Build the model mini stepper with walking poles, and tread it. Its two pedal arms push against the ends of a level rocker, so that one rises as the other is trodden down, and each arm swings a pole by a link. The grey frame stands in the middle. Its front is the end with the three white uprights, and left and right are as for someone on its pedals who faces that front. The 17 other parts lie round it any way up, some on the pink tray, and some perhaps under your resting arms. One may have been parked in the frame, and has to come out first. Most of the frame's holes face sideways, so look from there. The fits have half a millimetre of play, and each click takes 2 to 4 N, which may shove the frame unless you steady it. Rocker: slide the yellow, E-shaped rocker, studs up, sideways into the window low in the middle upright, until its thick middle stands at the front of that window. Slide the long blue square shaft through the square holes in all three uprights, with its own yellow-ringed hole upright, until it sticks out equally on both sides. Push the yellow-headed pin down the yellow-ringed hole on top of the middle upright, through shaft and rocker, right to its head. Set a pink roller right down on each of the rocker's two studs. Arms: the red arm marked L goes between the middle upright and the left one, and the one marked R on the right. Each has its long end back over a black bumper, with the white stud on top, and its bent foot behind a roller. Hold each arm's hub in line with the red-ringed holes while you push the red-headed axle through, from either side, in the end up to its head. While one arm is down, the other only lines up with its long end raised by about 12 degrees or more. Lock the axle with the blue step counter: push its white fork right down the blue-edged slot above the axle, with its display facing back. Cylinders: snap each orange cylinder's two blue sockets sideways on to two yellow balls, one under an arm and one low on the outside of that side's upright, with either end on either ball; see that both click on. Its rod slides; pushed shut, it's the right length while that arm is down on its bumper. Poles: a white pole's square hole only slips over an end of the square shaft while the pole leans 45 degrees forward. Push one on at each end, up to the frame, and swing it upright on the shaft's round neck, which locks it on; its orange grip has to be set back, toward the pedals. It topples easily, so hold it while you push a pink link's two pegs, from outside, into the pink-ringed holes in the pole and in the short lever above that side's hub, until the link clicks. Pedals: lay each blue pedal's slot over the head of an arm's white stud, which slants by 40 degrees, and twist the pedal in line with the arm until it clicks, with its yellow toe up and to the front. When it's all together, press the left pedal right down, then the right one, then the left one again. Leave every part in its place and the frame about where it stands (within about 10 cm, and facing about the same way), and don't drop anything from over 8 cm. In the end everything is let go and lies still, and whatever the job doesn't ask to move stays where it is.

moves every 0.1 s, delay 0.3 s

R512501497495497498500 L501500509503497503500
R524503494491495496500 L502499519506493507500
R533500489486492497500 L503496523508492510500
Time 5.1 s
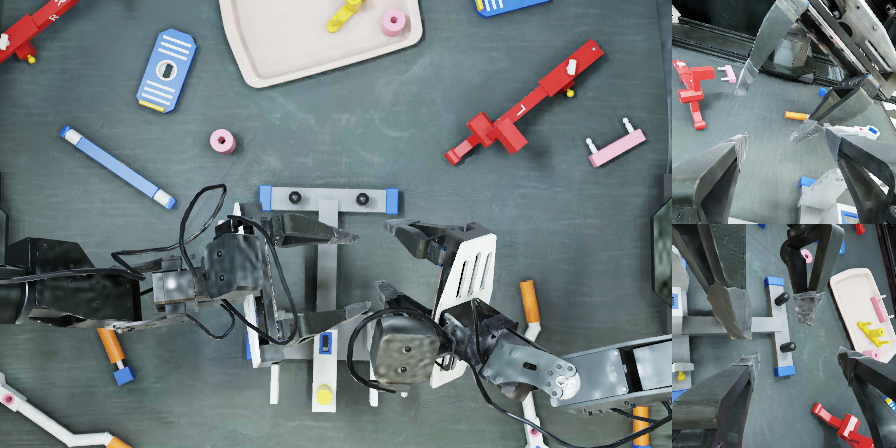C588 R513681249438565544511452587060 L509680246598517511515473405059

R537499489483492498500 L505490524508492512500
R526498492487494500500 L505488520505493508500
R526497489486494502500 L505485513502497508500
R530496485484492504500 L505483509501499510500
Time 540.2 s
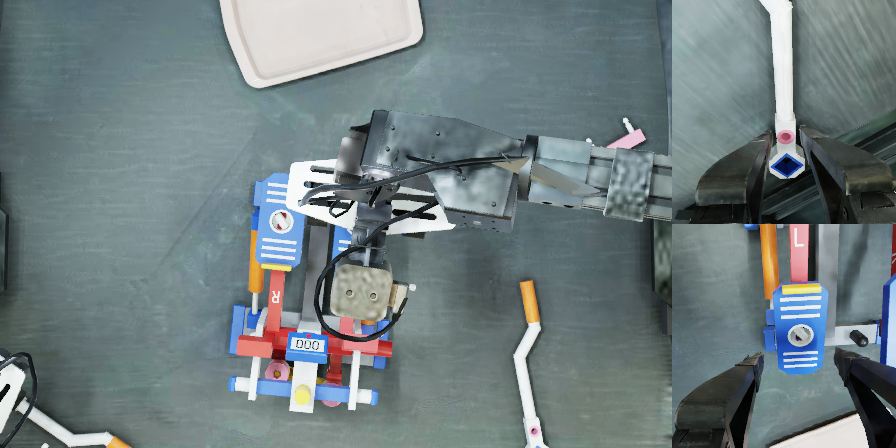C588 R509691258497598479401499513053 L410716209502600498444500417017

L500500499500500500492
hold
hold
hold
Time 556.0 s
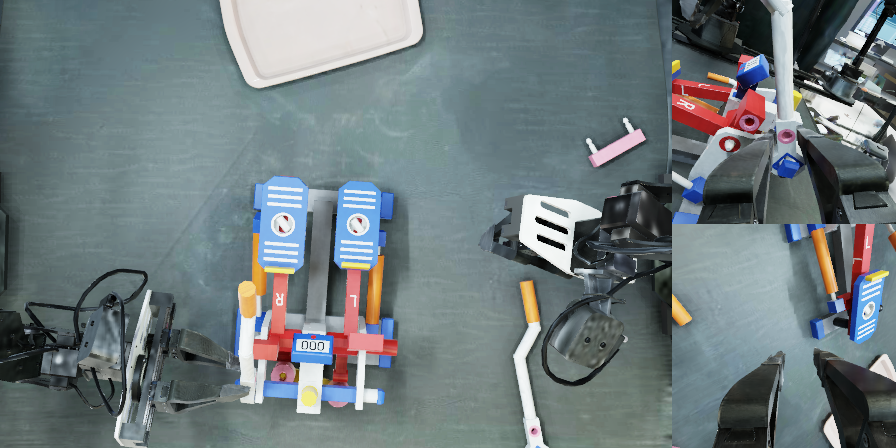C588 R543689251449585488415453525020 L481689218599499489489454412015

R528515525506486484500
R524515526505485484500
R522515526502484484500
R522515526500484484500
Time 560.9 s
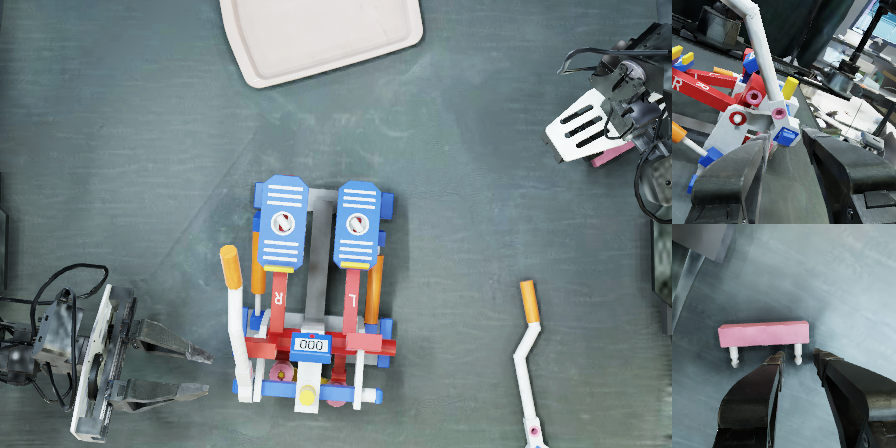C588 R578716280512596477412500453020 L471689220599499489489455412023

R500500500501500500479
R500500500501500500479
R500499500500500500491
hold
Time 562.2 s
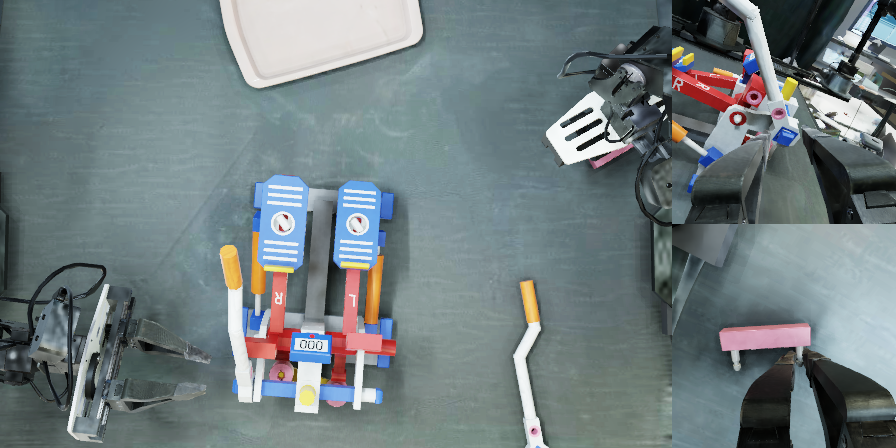C588 R578716280513596477412500452003 L470689220599498489489454412023

R499478502 L504494500510501505505
R496477503502502500498 L504491500515502507500
R492481504504504501498 L503490501517503508500
R486487506506507502498 L501488499518505507500
R481491506506508502498 L500487498518507506500
R474492508508512504498 L497485496518509505500
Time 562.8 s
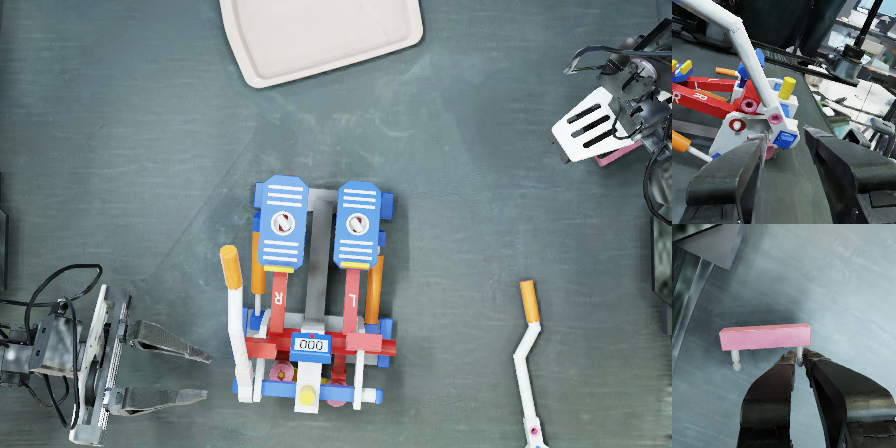C588 R578710280512597477411500454003 L471687219599506487490466406027

R468490509510514506498 L496484495518510504500
R463488509511516508498 L498483492518511503500
R461487507510517509498 L500483491518511502500
R460485506509517510498 L508481489518511500500
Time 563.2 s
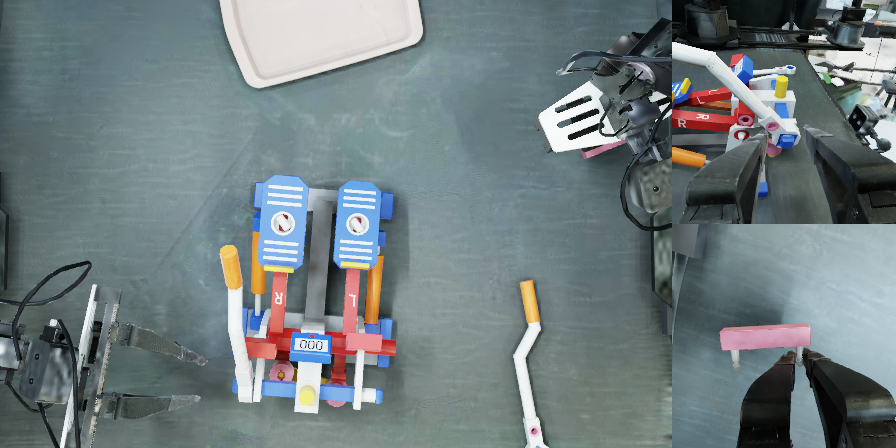C588 R571707282507598484406501467003 L469682219596518481483488402027

R459483504508517511498 L513481488518511499500
R459482501506517512498 L519481489519511499500
R458481500505517513498 L521482490519511498500
R458479498504517513498 L523479493520510497500
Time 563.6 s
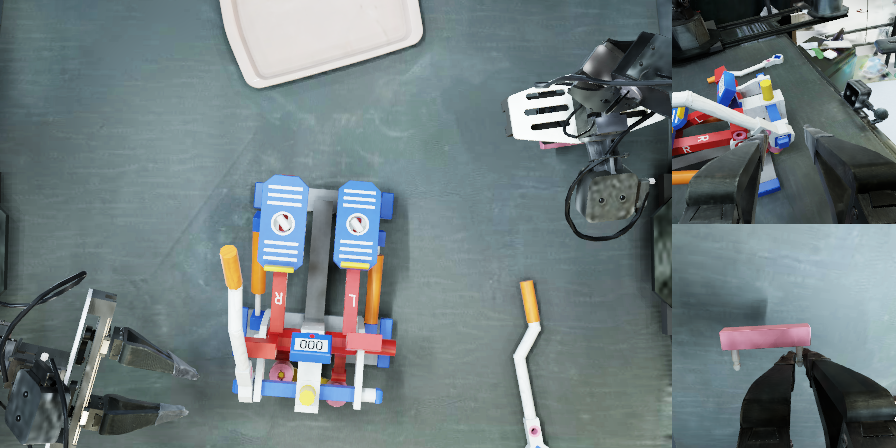C588 R559703284495600495401494489003 L469678216592527472469510406027

R458478496503517514498 L523479496520509497500
R458475493502516515498 L522479499520509498500
R458474491501516516498 L522478502520508497500
R459473489499515516498 L522479505520508497500
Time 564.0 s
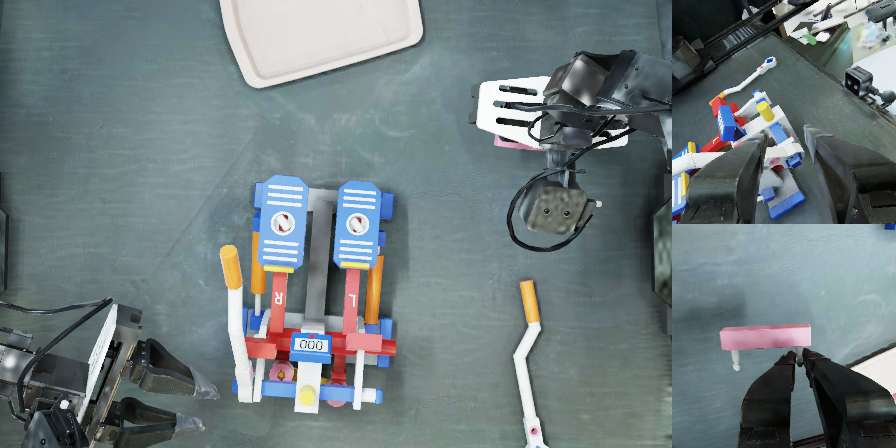C588 R548698284483598502402483509003 L473674214589533468458530415027

R460472488498515517498 L521477507520507497500
R471479492499509512498 L516483506513504498500
R472478489497509512498 L515483508513504498500
R469475488496511514498 L516481510516504498500
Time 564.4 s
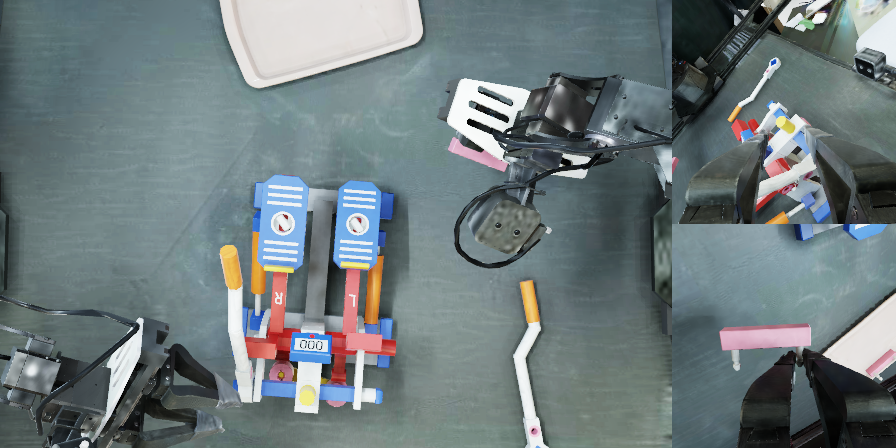C588 R534690280466594508412466532003 L480668214585541467448553433027

R474477490497509512498 L514483509512503498500
R473476487496508512498 L515482513513502498500
R471473485494510514498 L516479515516504498500
R475476487496508512498 L514482513513503498500
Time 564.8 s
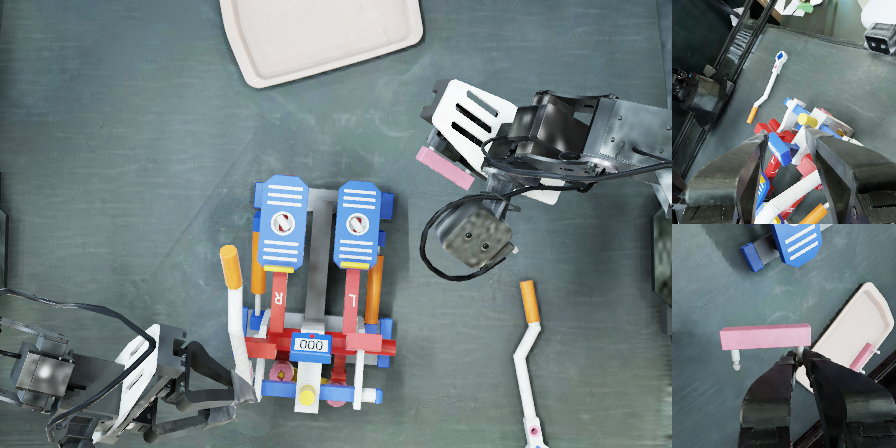C588 R526684276456589509422457545003 L483665217583546469445565447027

R475474484494507513498 L513481515513502499500
R473470483492510515498 L513480518515502499500
R477473486494507513498 L512481516512502499500
R476472482493507513498 L512481519513501499500
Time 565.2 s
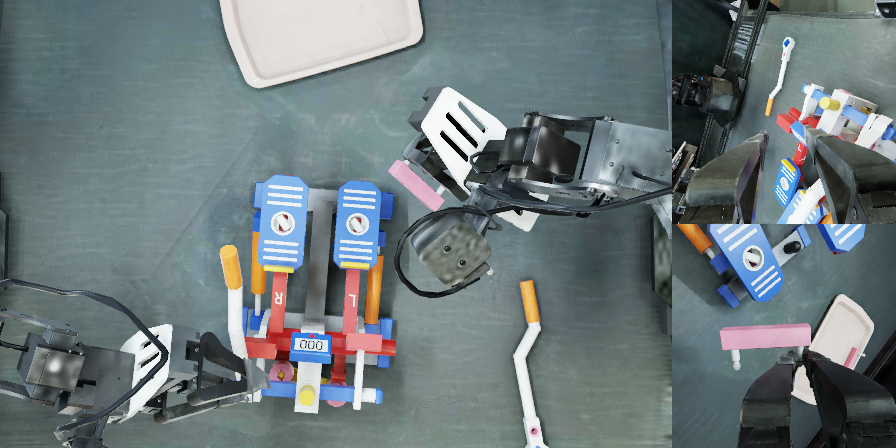C588 R519678272447584509433452556003 L486661221582551474443573463027

R475468480491509514498 L512478523516501500500
R479473483493506512498 L510480518512501499500
R479471481492505512498 L510479521513501500500
R480470482491506513498 L509479523514501500500
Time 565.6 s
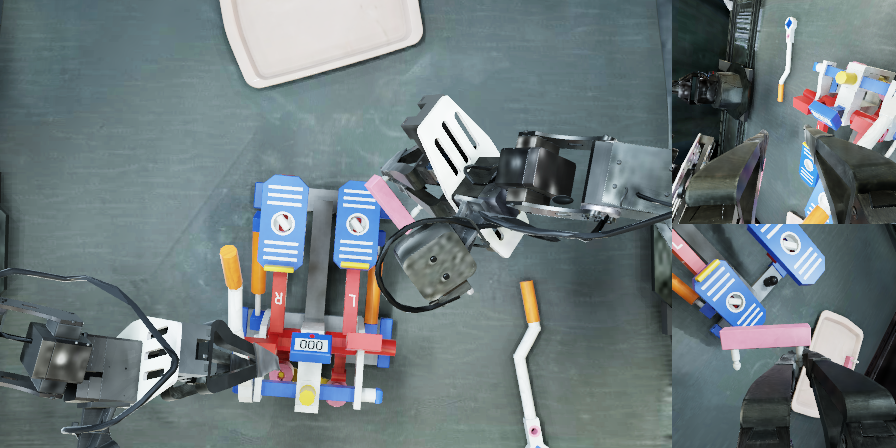C588 R513671267438578508446450568003 L488657226581555480441578479027

R481472482491506512498 L508479522513500500500
R483473483492504511498 L507481520511500500500
R485474486493503510498 L506482517509500500500
R487477488494503509498 L506483516507499500500
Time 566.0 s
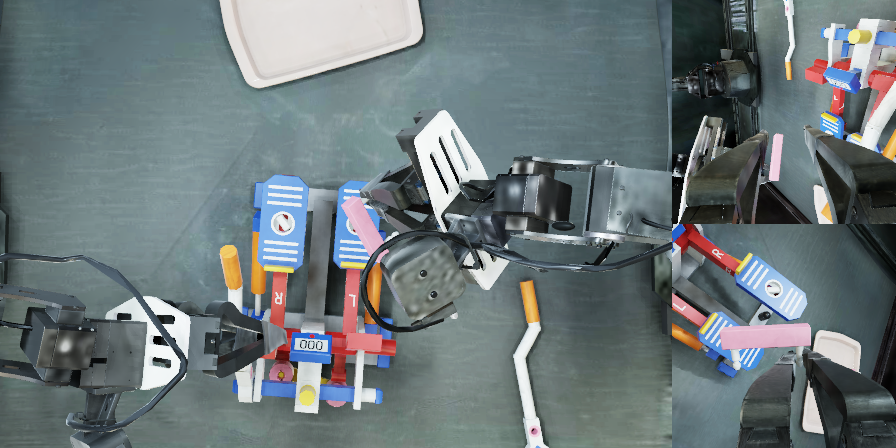C588 R508665261430572505457453577003 L490653233579560488439579495027

R489479489495503508498 L506484514506499499500
R491482492497502507498 L506486511504499499500
R492483492497501506498 L505487509503499499500
R491481493497501506498 L505488509503499499500
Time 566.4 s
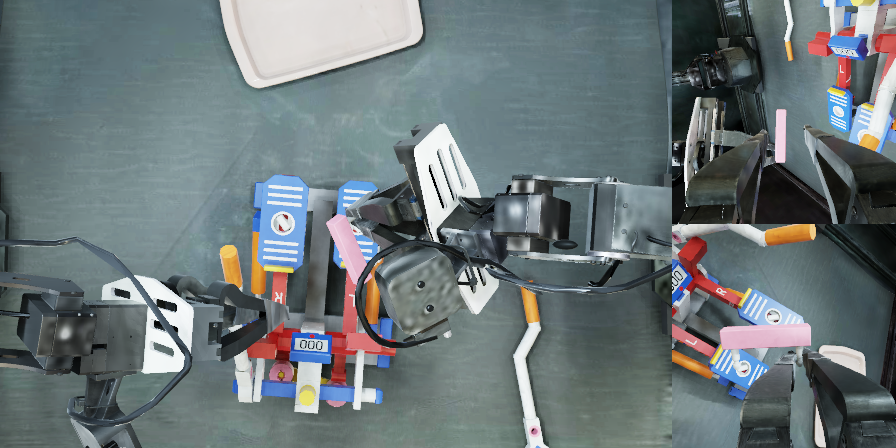C588 R505660257426567503464457583003 L490650238578562494438578505027

R491482491496501506498 L504488510504499499500
R491482492496501507498 L505487510504499499500
R492482492496501507498 L505487510504499499500
R493485494498501505498 L505488507
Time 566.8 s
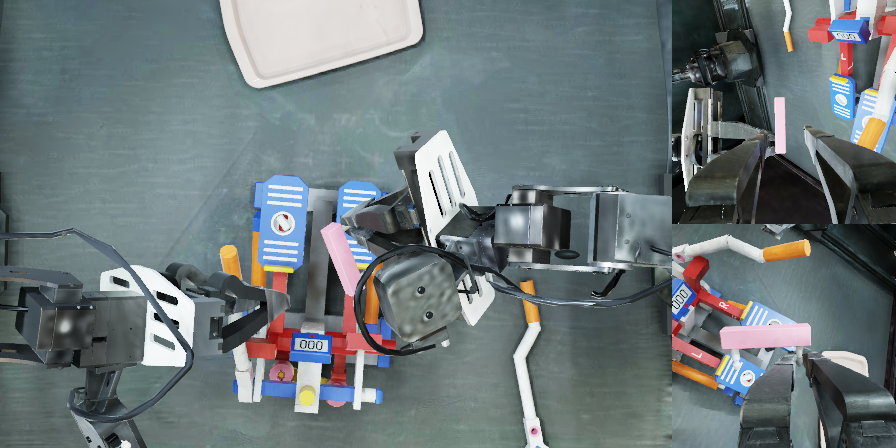C588 R504658255424565502467458585003 L490649240577563497437577510027

R494487496499500504498 L504489505
R495487496499500504498 L504490503
R495489496499500504498 L504491503
R495489497500500504498 L505489503
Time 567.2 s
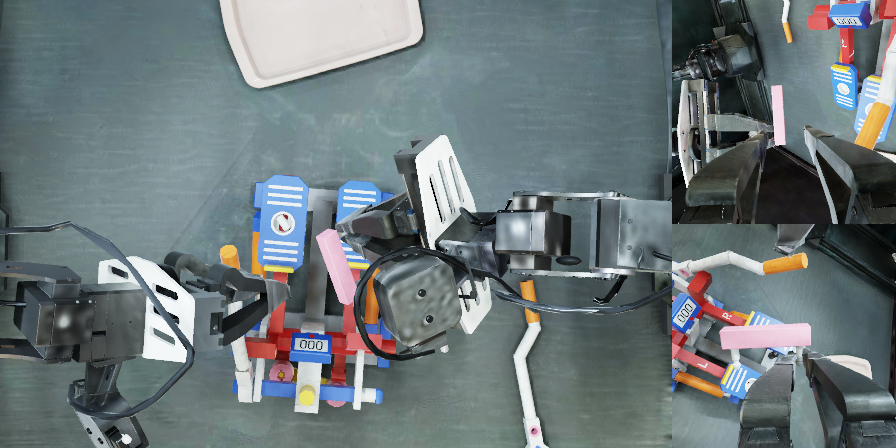C588 R503656254422563502470460587003 L490648242577564499437576513027

R496489497500499503498 L505490503
R497491498 L504494503
R498494499 L502497501
L501498500
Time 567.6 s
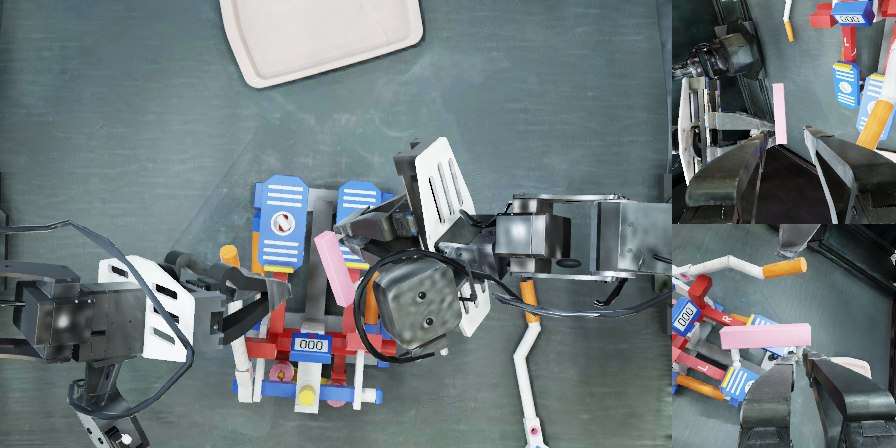C588 R502655253421562501470460587003 L491647243578563500437577513027

hold
R499498500
hold
hold
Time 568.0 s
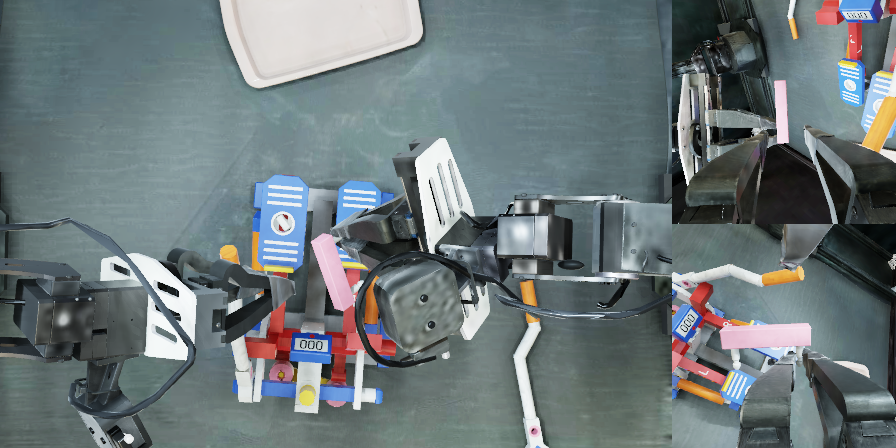C588 R502654253421561501470460587003 L491646243578563500438577513027

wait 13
L509506500499500501500
L516510499
L514509499
L513507498
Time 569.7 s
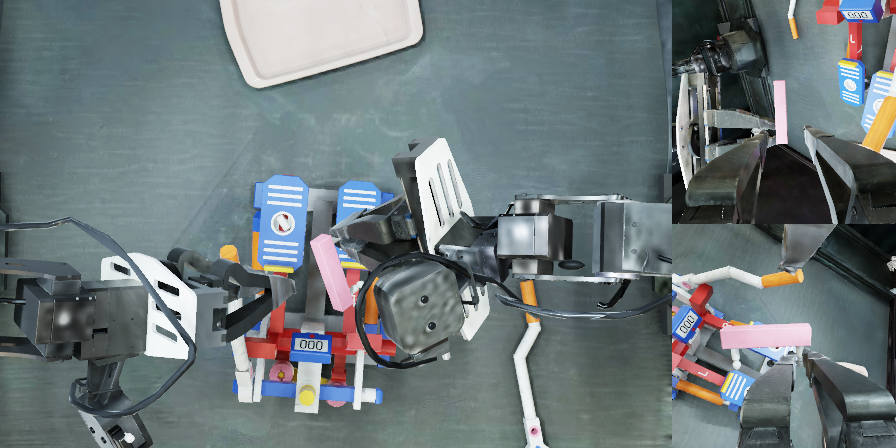C588 R501653253420560501470460587003 L492646243578563500438577512027

L513507498501502500500
L512506499
L509505500
L508504499
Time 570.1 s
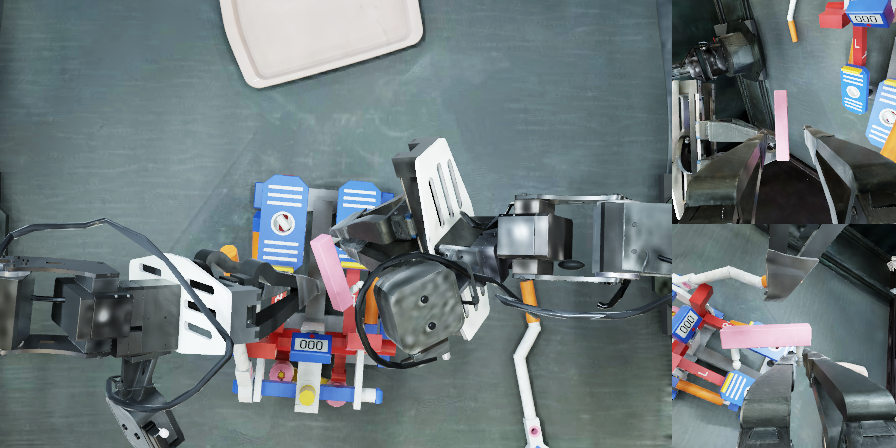C588 R501653253420560501470460587003 L497649243577564499437577511027

L507503499
L507504500
L507503499
L507503499
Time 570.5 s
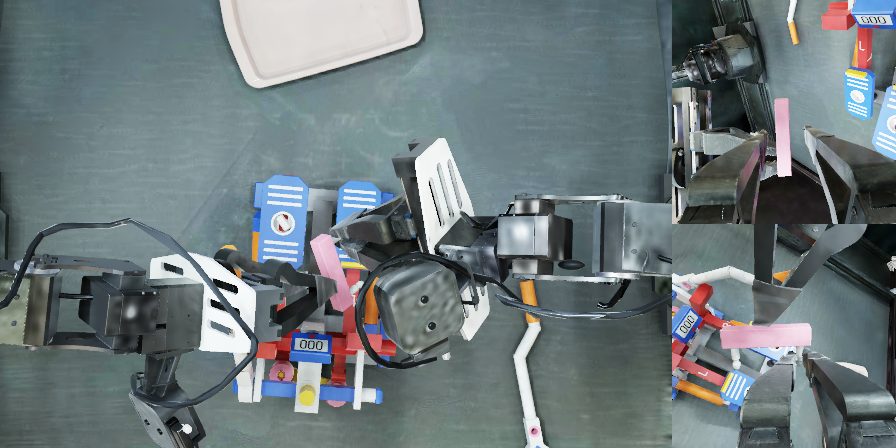C588 R501653253420560501470460587003 L500652243577564499437577512027

L504501500
hold
L501498499
L501498499
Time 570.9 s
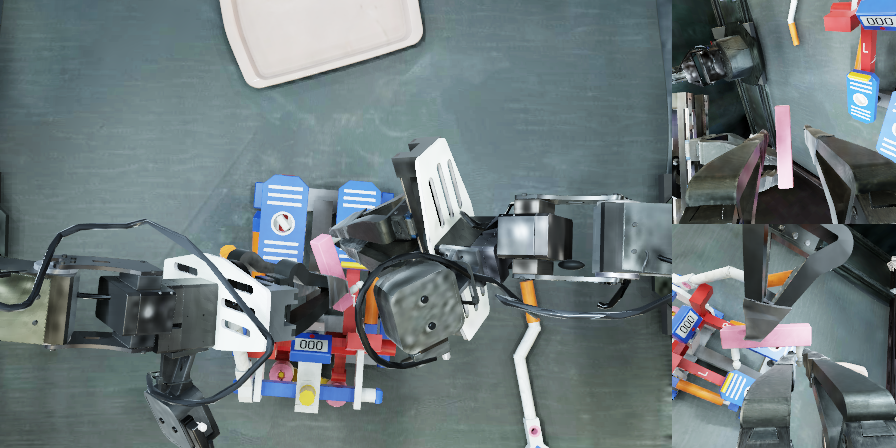C588 R501653253420560501470460587003 L502654243577564499437577512027

L501497500
hold
L500500499500500501472
L500499499500500500472
L500500499500500500485
L500500499500500500490
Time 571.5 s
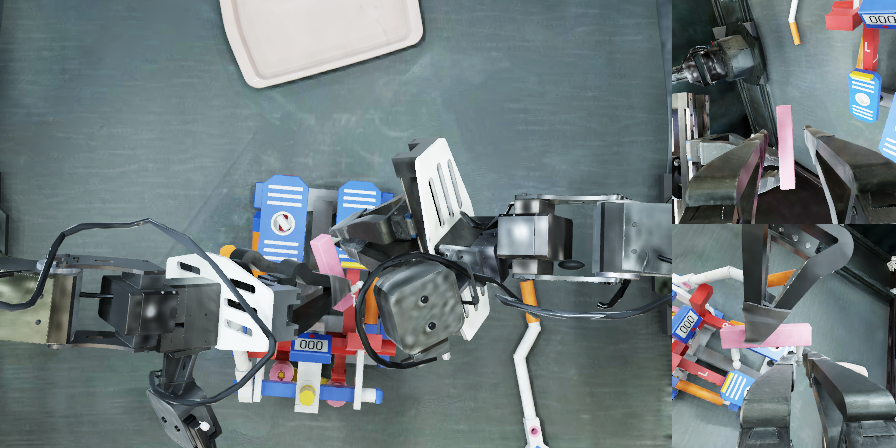C588 R501653253420560501470460587003 L502653243577563499437577512021

L500500499500500500490
L500500499500500500490
hold
hold
hold
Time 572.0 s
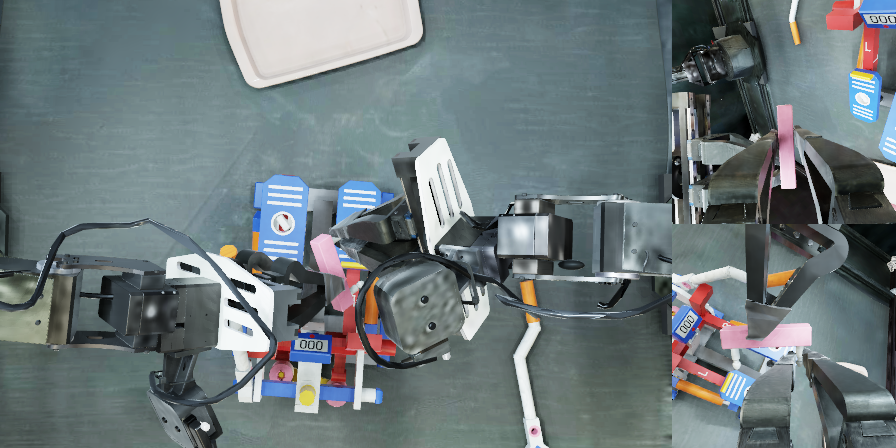C588 R501653253420560501470460587003 L502653243577564499437577512011

hold
R500500500500501500514
R500500500499501500514
R500500499499500500510
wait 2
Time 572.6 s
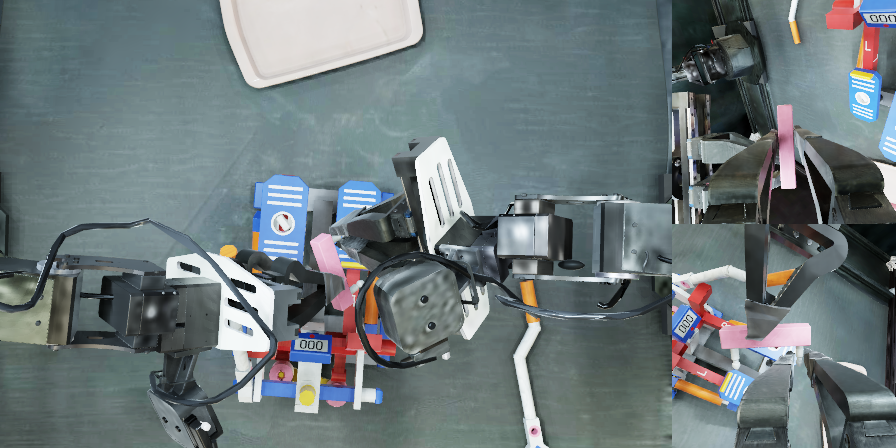C588 R501653253420560501471460587010 L502653243577564499437577512011

hold
R511492500
R522483500
R526480500
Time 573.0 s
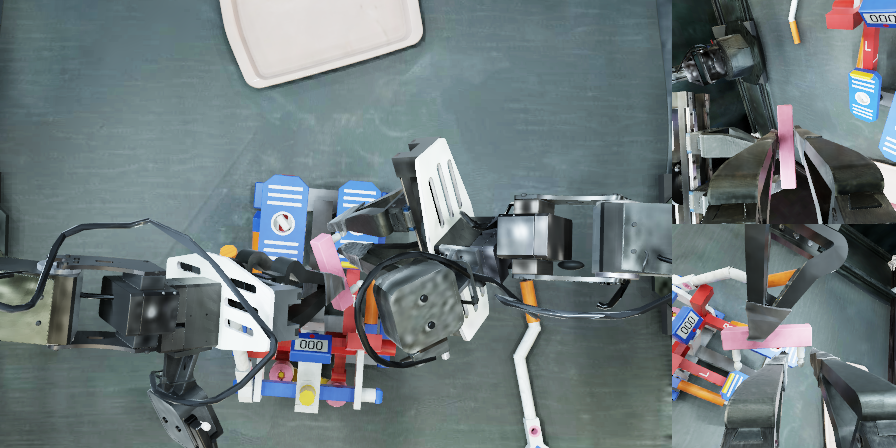C588 R501653253420560501471461587015 L502653243577564499437577512011

R525483499501499500500
R515491499503498499512 L492500495503503503490
R507497499504497498512 L485501490507506506490
R500502497506494497507 L477498484512510509490
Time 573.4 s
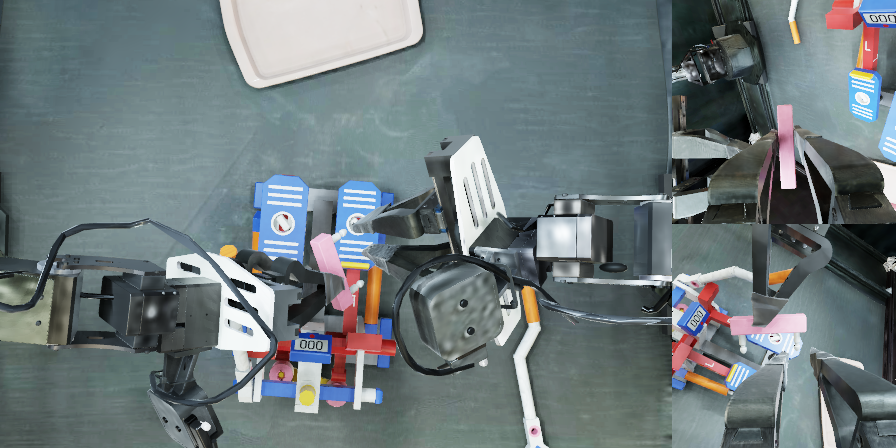C588 R507647252420560500470460587015 L502653243577564499437577512011

R495502496508493496500 L472496483515512510490
R490502493511490495500 L468496484516512510490
R487503490513487494500 L467495488516511510490
R486505489514485494500 L466494491516511510490
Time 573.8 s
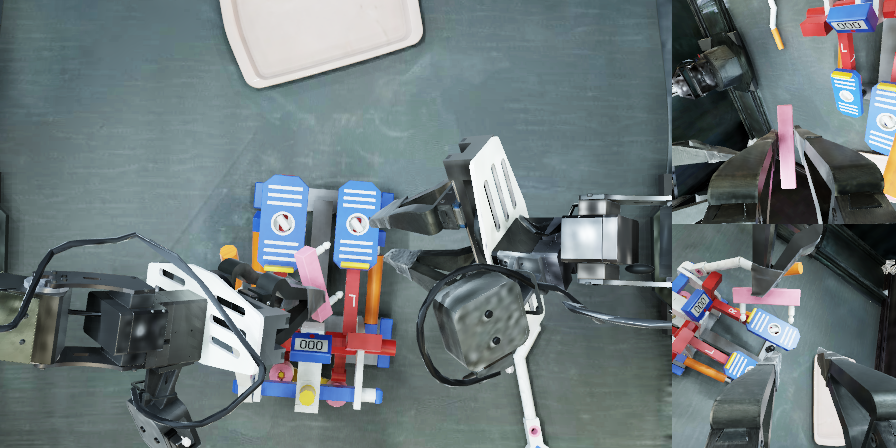C588 R510646252421562500466456583026 L497655240571571500432569524011

R486505489514485494500 L465493494517511510490
R485506489514485494500 L465491497517511510490
R485506488514484494500 L464491498517511511490
R485506488514484495500 L463490502518510511490
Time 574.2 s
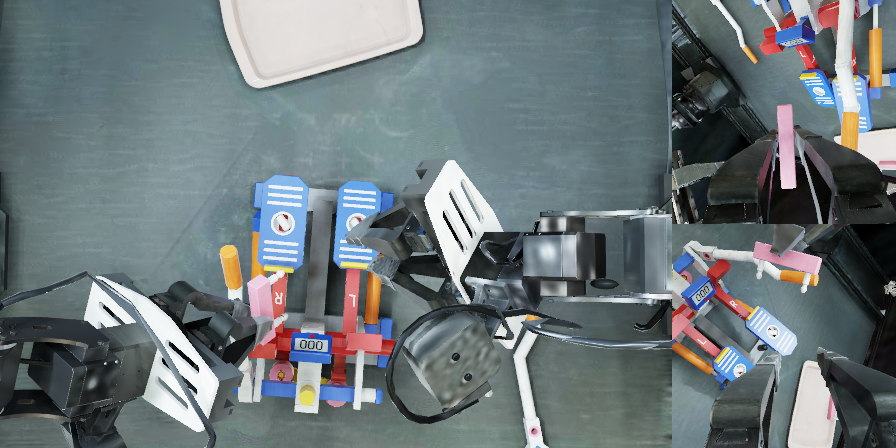C588 R506648249426567499450446568026 L486654235561579505428553546011

R485507488513484495500 L462490504518510511490
R486507488513484495500 L461488507518509510490
R487507487513484494500 L461488510518509510490
R487507487513484494500 L464491511519508511490
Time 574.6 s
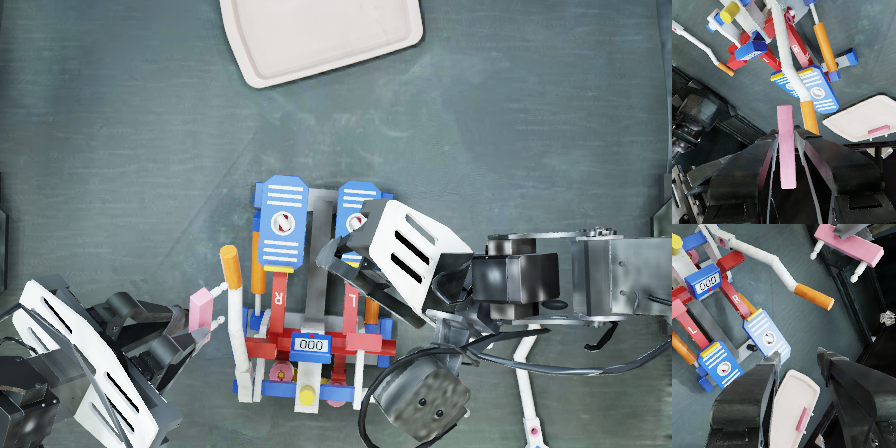C588 R500651245431572497435440546026 L473651234551585514430532564011

R487507487513483495500 L468494512520507511490
R488508487513483495500 L480504512521506510490
R488507487512483495500 L489512510522506509490
R488508487512483495500 L497522509523506509490
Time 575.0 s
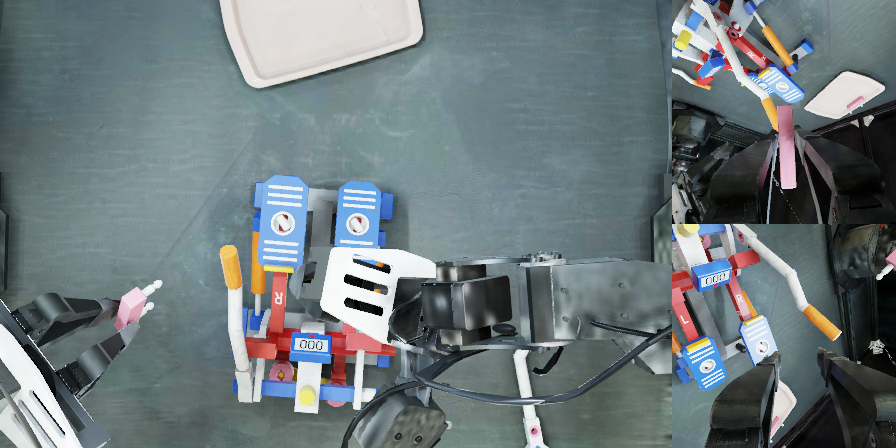C588 R495654241437578497424439522026 L460647236542587528434508575011

R488508487512483495500 L501529508524506508490
R489509487512483495500 L504529507524507508490
R490510486512483494500 L504528506524508507490
R490509486512483495500 L504526505524508506490
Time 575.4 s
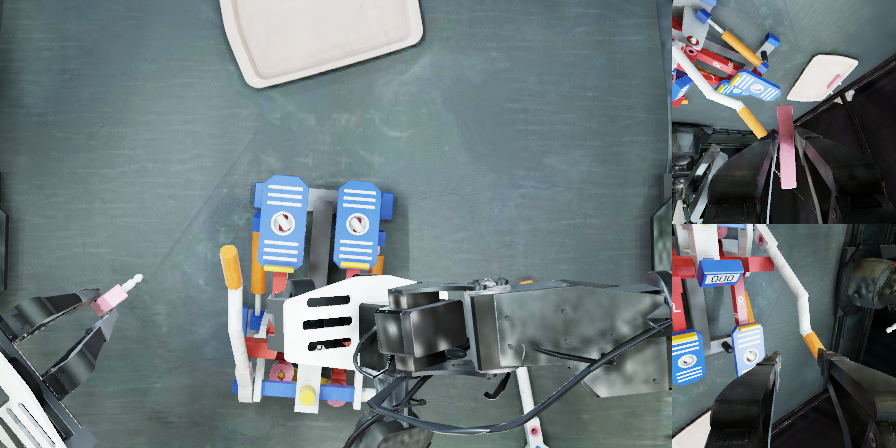C588 R491658237443582497418443495026 L457650239537582545440484578011

R491508486512483495500 L504525505524509506490
R492507487510484495500 L504522504524510505490
R494507489509485496500 L504521503524510505490
R495505491507488497500 L503520501524511505490
